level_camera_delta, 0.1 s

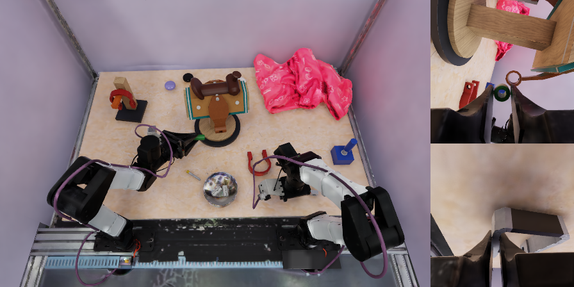R 274 930 314, 9 100 -2, -15 3 99, 8. L -101 832 492, 56 25 79, 5 -96 28, 19. Camera 951, -3 87 49, 100 3 0

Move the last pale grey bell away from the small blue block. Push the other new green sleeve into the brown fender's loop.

R500501512505497500492 L516488516502494492488
